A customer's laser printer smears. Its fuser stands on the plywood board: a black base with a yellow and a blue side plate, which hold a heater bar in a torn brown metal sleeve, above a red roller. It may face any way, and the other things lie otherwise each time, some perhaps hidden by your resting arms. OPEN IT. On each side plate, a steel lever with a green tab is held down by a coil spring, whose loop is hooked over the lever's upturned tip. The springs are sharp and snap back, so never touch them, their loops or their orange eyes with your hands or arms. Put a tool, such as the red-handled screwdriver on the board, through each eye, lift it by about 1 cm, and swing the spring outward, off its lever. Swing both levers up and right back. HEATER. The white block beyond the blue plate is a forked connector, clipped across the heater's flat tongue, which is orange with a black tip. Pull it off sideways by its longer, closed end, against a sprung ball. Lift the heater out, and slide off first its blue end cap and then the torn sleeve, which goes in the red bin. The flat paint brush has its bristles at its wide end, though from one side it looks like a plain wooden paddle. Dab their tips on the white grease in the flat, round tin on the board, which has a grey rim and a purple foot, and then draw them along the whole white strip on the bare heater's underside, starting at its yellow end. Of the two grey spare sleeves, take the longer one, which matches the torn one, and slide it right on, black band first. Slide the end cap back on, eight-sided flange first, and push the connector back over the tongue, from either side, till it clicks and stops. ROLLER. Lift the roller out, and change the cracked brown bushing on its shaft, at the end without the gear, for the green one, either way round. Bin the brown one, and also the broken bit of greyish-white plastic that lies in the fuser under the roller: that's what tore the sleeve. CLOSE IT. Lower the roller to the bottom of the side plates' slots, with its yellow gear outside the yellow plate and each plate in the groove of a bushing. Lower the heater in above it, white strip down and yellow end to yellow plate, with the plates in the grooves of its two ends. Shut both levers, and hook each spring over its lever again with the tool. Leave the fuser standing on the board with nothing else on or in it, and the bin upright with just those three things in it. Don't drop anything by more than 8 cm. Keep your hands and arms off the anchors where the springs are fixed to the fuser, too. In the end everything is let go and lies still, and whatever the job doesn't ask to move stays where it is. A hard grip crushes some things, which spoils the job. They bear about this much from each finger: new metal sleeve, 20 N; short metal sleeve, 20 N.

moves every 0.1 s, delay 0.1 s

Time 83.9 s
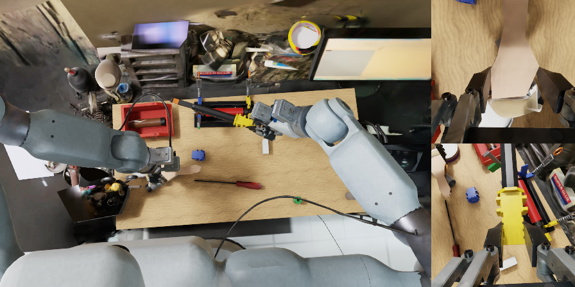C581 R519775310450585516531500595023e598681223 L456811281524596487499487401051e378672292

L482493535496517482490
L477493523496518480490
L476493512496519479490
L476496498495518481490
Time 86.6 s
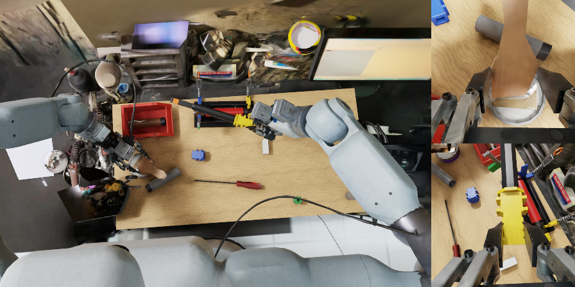C581 R519775310450585516531500595023e598681223 L441815283555571456444492417051e359686282

L500500500
L500500500
hold
hold
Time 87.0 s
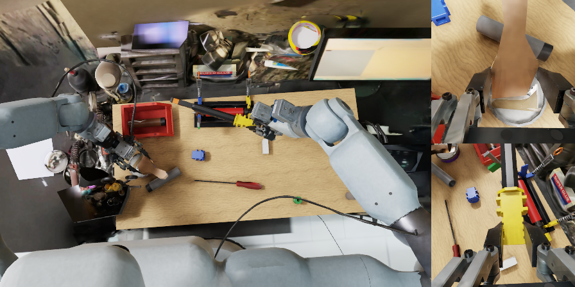C581 R519775310450585516531500595023e598681223 L442815283555571457445492417051e359687282

hold
R494499496499501501490 L501492500
R488497492497503502490 L501484501
R481496486490511508490 L503467510
R477495483485517514490 L505455517
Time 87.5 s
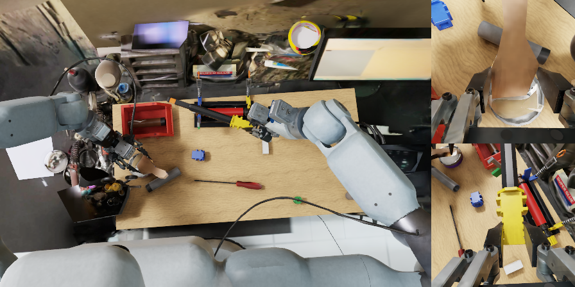C581 R513773307446583515538509592023e598680222 L442808284555571456445491417051e358682281

R478496482482519518490 L508449525e489477493
R478497482481520521490 L507449525e489481492
R479498483482520523490 L507453524498492497490
R478499481483519524490 L505458522496484496490
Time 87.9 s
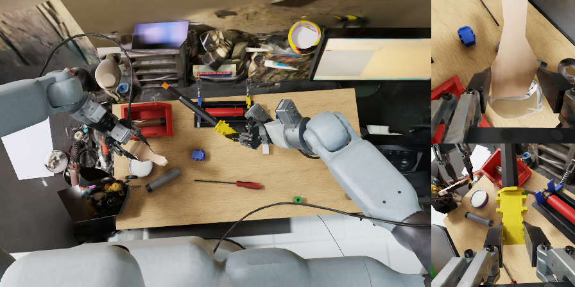C581 R502769301425564514553547571023e598677222 L445788294558570458448491415051e352674277

R477499479485518525490 L499468515491476495490
R476498478486517527490 L501470512488471493490
R475498477488516529490 L499475509486471492490
R475498478490516531490 L500475508485472490490e467515461
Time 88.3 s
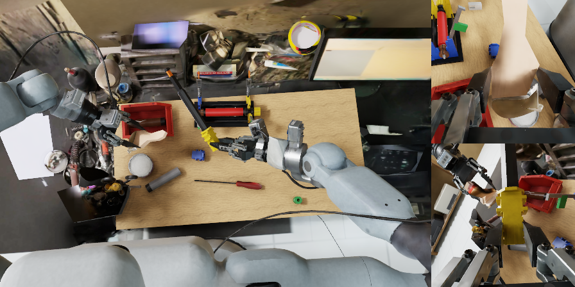C581 R492766295410537524544575549023e598678221 L445777299575560472480481404051e343673268

R476498479492515532490 L500476507483473488490e470519461
R477499480494514532490 L500476506482473486490
R480499482496511528490 L500478506482475486490
R481500483498509523490e482559472 L500479505481477485490
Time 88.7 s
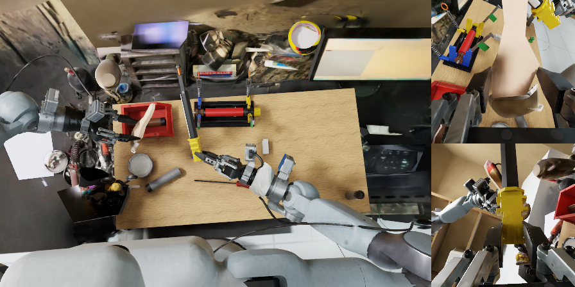C581 R480763286410492543508593535023e595699216 L445765304593537497516453413051e331679253

R485500488499506514490e486539477 L502480504480479483490
R489500491500504506490 L502481503480480481490
R495499497 L504484502480481480490e493521480
R497500497 L506486501479483479490e495522484
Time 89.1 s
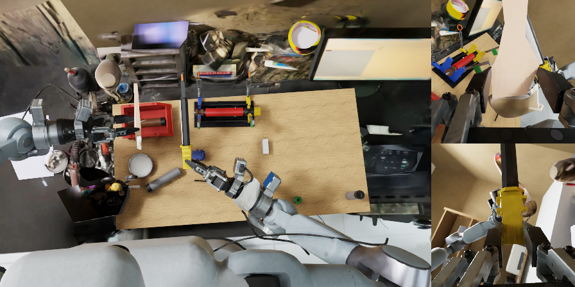C581 R476762283415481548498594535023e591712211 L445758306597516516523428435051e327684245

L511488498480485477490
L514490496481487477490
L523496491486492483490
L530499489492495489490
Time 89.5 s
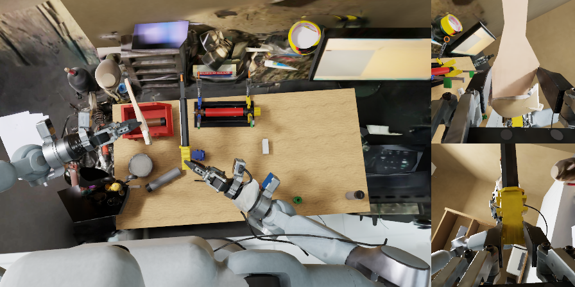C581 R475762283415480549498594535023e591712210 L451753306593492537506407464051e328694243

L530500489496498494490
L526503490
L517502495e504512501
L511501496e502510498
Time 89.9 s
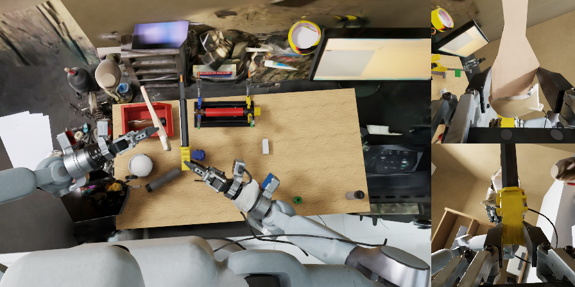C581 R475762282415480549498594535023e591712210 L462754302592489539502406467051e331699247

L504500498
hold
hold
hold
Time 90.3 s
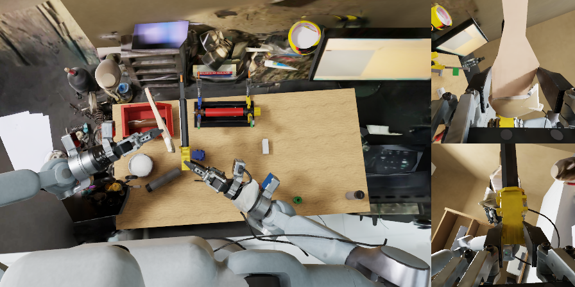C581 R475762282415480549498594535023e591712210 L463754302592489539502405468051e331701246

hold
L505502498501499500508
L511503495501498501500
L514503492500497501500
L513502492500497500500
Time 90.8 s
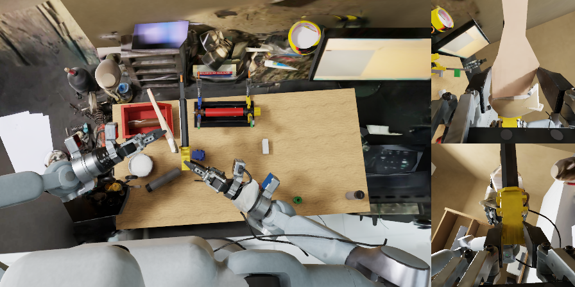C581 R475762282415480549498594535023e591712210 L466754301590489542504406466051e332704247

L509502494500494498500
L505501498500491496500
L504501498499492496500
L503500498500494497500
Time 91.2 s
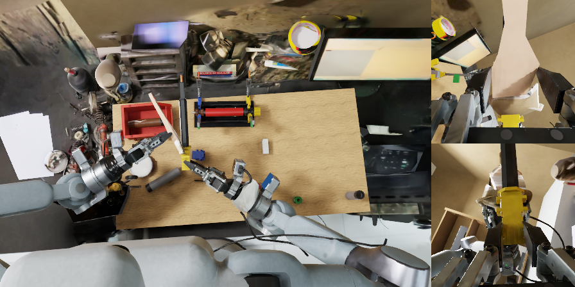C581 R475762282415480549498594535023e591712210 L468755300585486551505406466051e334708247

L502500499e501510493
L502499499e499505494
hold
hold
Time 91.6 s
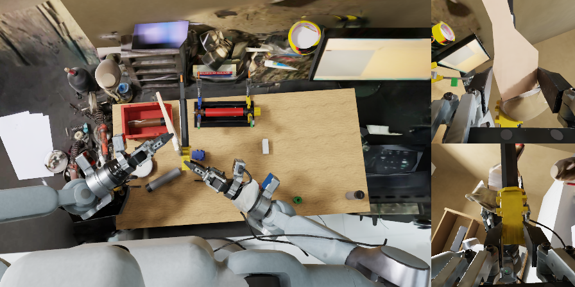C581 R475762282415480549498594535023e591712210 L469755299583484553504406466049e335711246

hold
hold
R500497501495500500490 L500501501500499502500
R500494501490500500490 L500502502501499504500
R500491501488499500490 L500501502503498505500
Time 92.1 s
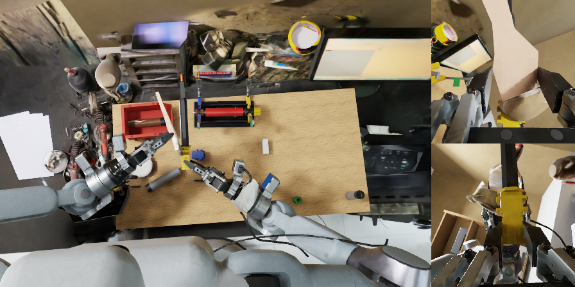C581 R475762283415484550498596528023e592709211 L469755300583487554507406466049e335711245

R500490501487499500490 L499502503503497505500e498502493
R500491501490500499490 L500501501502497504500e498504491
R499493500494500499490 L499501502502497503500
R500496501 L501499501501497501500
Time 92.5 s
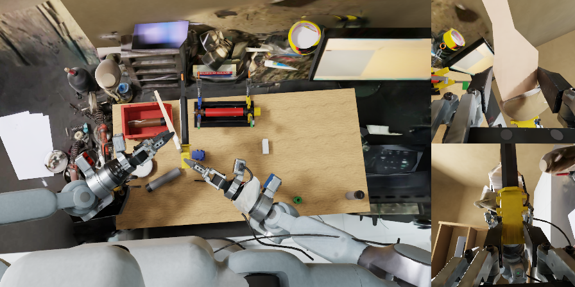C581 R475759283415492551499599514023e595702213 L469756301582490557514408463049e334712244

R501498501 L502500500500496500500
L505499498500496499500e502515489
L505499498500496499500e502517485
R501500502 L502500499
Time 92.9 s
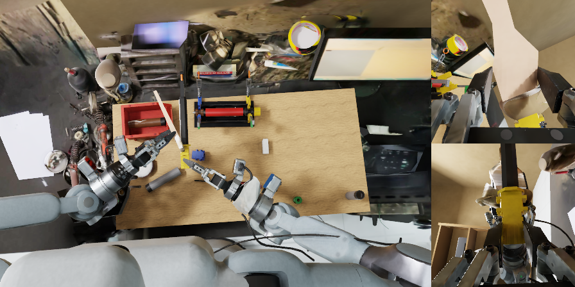C581 R475759283415493551499599512023e595700213 L469756301578490561517408463049e335715242

hold
hold
hold
L501498502501499500507
L501498504501498499500
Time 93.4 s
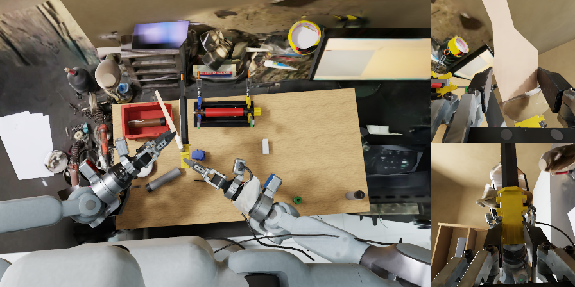C581 R475758283415492552499599512023e595700213 L470756301577489563517408464049e335718240

L501498507501497499500
L500499510500497499500e503513488
L500498512500497499500e502514484
L498498513500497498500
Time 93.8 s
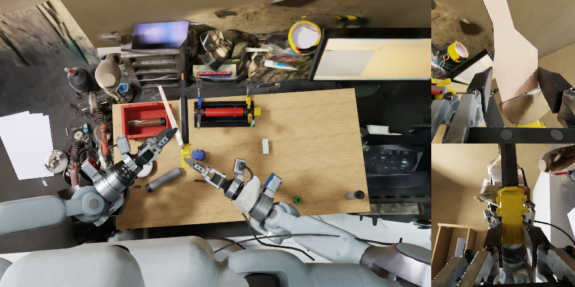C581 R475759283415493552499599512023e595700213 L470755304574488566517408464049e337721238

L499499513501497499500
L499500512501497499500
L499499512e504512489
L499498512500498499500e504514485
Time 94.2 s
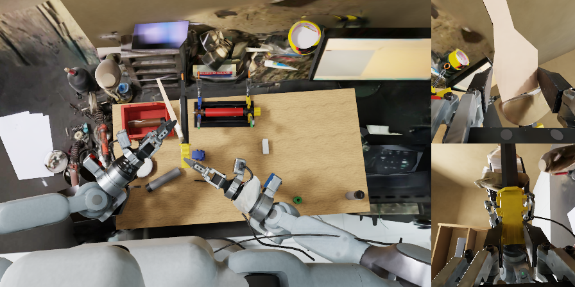C581 R475759283415493552499599512023e595700213 L470755309572486568517408463049e338724236

L497499514500496499500
L499499512501497499500
L499499512501497499500
L499499513500497499500e506512491
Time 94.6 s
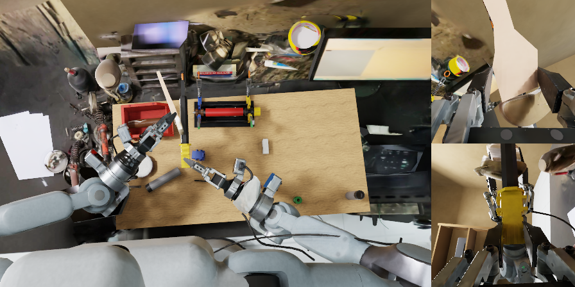C581 R475759283415493552499599512023e595700213 L470754314569484571517408463049e340728233

L499499513500497499500e507514487
L498499513500497499500
L499499512501497499500
L499499512501497499500
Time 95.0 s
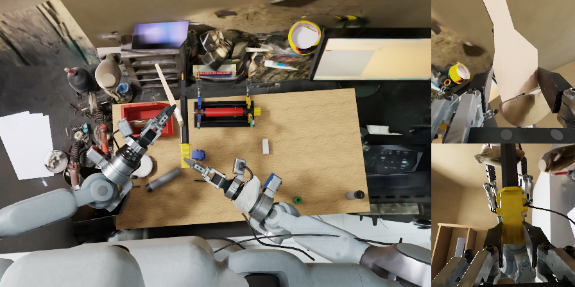C581 R475759283415493552499599512023e595700213 L470753319566483573517408463049e342732231

L499499513500497499500e508512491
L499499513500497499500e509514488
L498499513500497498500
L498500512500498499500
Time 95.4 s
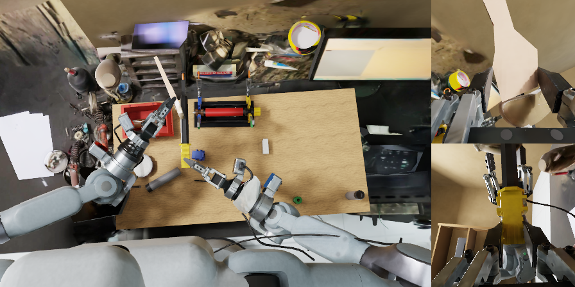C581 R475759283415493552499599512023e595700213 L469753324562481576517408464049e346736229

L499500510501498499500
L500499509e508511492
L499499506e506508491
L498501502
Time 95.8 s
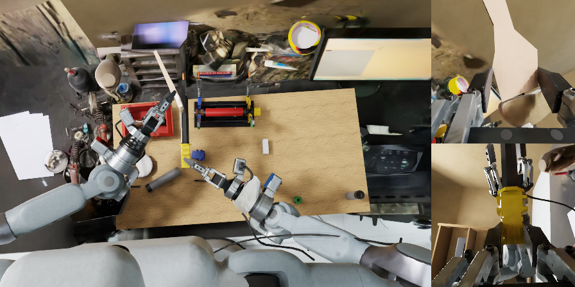C581 R475759283415493552499599512023e595700213 L469752327561480577516409463049e348739228

hold
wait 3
L501500504499503501505
L503500509499506501500
L503498514500508501500
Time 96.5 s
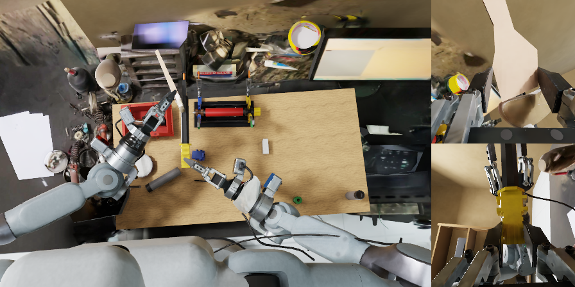C581 R475759283415493552499599512023e595700213 L470753328564481574515408464049e347738229

L504498514500510501500
L502498514500508501500
L500498514500505501500
L500498514e504502505
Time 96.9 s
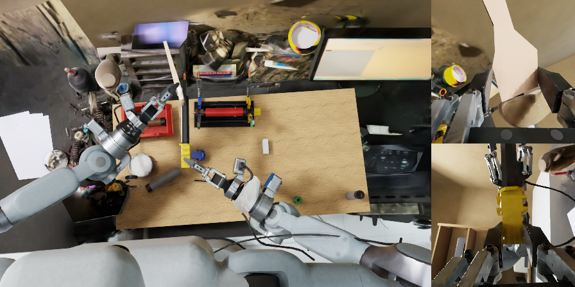C581 R475759283415493552499599512023e595700213 L472753333572483567512408463049e347736233

L499497516e506504504
L494498512
L488499509500499500500
L479497508501498500500
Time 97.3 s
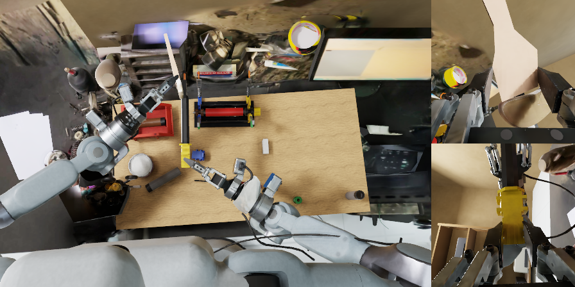C581 R475759283415493552499599512023e595700213 L471752337573483566512408463049e347736234

L472497507501497500500
L477499505
L487500502
L495499501
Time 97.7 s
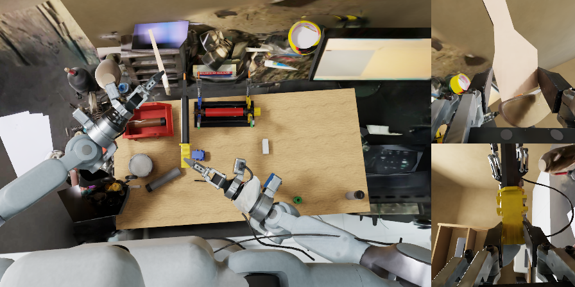C581 R475759283415493552499599512023e595700213 L462751340572482568513408462049e344734232

L497499501e501502496
Le501503496
hold
hold
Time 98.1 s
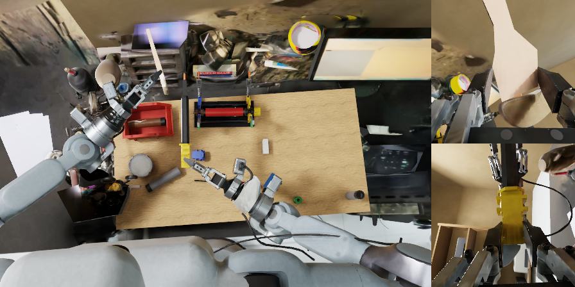C581 R475759283415493552499599512023e596700213 L461751340571482568513408462049e343733231

hold
R506502499501499500490 L501502495501502503500
R513503499 L501505490503504506500
R531510498503499499490 L499511478506509513500
R543513497505499499490 L500515467508515520500
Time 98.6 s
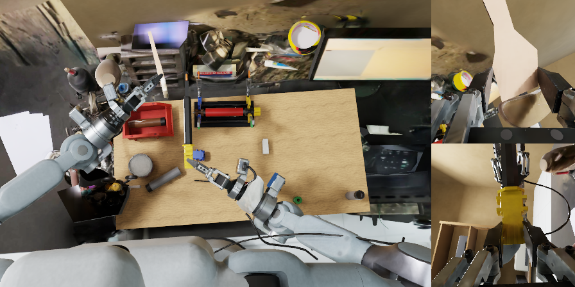C581 R481758282414490550497599515023e596698214 L461754335578487561520412457049e340730231

R554520497506499498490 L498518461510518524500
R559520496506498498490 L498518458512519526500
R553520497505499497490 L499520456512520527500
R544517499504500497490 L501519457512520527500e487478498
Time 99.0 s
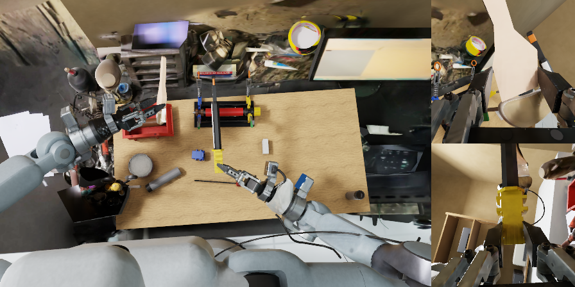C581 R502764280412486546497597524023e597695214 L461763317592513537535432435049e333718231

R529511499503500498490 L505522458512520526500e493486501
R519508500e499504493 L509524459512520526500
R508504500e499504493 L515531459512520526500
R504502501 L521536458511520526500
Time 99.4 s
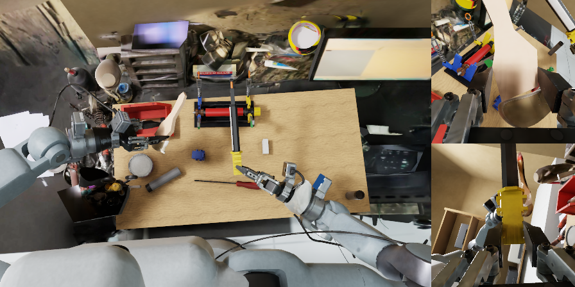C581 R510767279412486546499596527023e597695213 L463776301587546515535462415049e332714235

L527541457511521526500
L530543458512521526500
L530544456511520525500
L529543453509519523500
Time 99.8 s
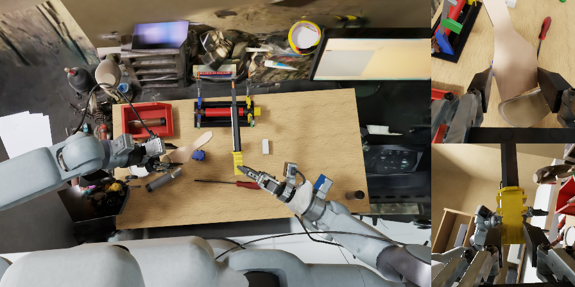C581 R510767279412486546499596527023e597695213 L474796284565576503518489402049e341718249

L520536448506513515500
L507531445504508509500
L498528441500504505500
L497522441e504509497
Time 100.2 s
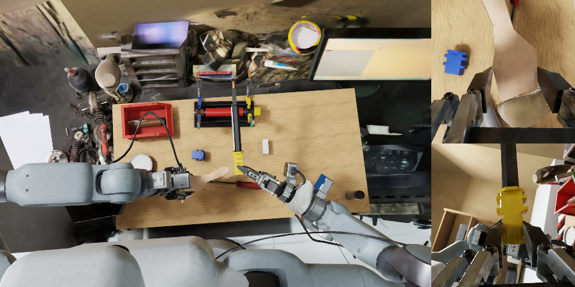C581 R510767279412487546499596527023e597695212 L479808263552585502507498400049e351719262

Re499503495 L482521454e491497493
Re499503494 L469520465
L464519482
L468516486
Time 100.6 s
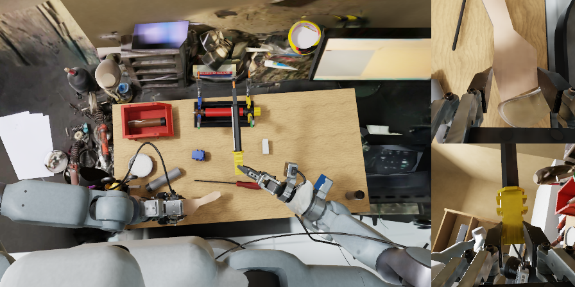C581 R511767279412486546499596527023e596696211 L469817250552585501506497400049e348718259

L477516491e490487498
L482518494e497491503
L487515499
L491512500
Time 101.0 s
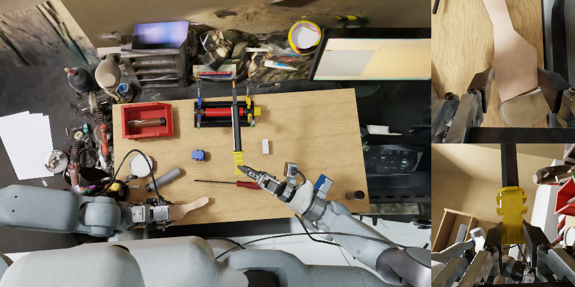C581 R510767279412486546499596527023e596696211 L462823247552585500506497400049e344715257

L495507500500500500518
L497503499500500500518
L498501498499500500513
L499501498
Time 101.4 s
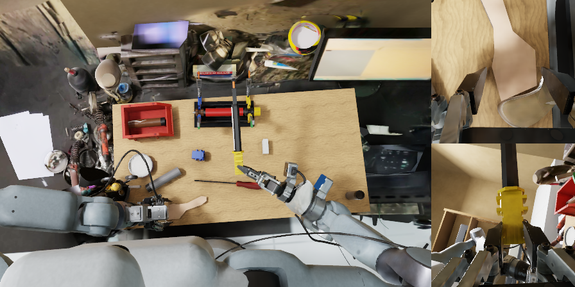C581 R510767279412486546499596527023e596696211 L461824247552585501506497400065e344715257

L499501499
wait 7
L502492500
L505483501
L520475510
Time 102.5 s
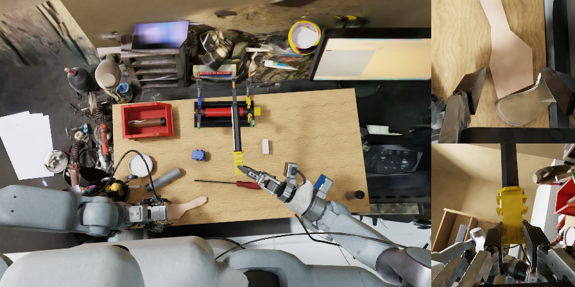C581 R510767279412486546499596527023e596696211 L461822247552586499506496400065e345715259

L533471520
L541471528e527499531
L539475531e530494534
L520482542
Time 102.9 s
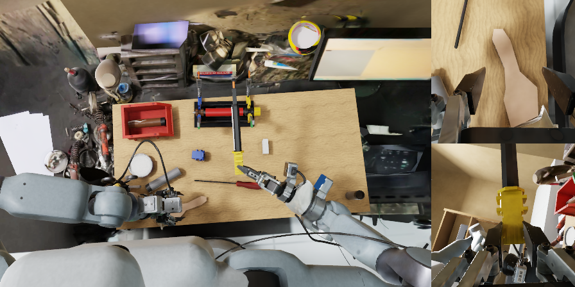C581 R510767279412486546499596527023e596696211 L476811255552585499506495400065e351713266

L503487551
L493491550502497502500
L492492542501496503500e505473517
L486494523500490510495e510482516
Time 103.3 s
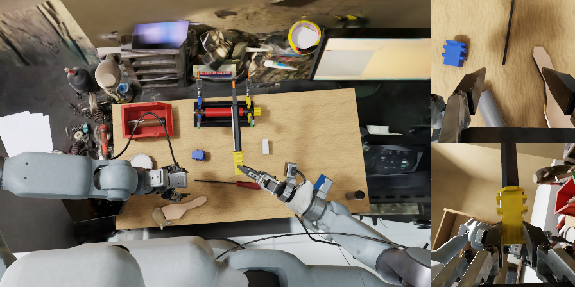C581 R510767279412486546499596527023e596696211 L475807272551586500509495401065e356706274

L479494514501485517495
L480492497500484518490
L479492497502483518490e532487525
L479500495504484517490
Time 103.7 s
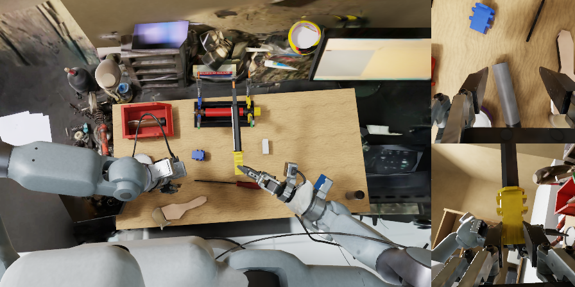C581 R510767279412486546499596527023e596696211 L466806275527596510533500406057e363702280

L483506495504484516493
L493510495502490509500e533500515
L501512501502497503500e525489514
L497508504
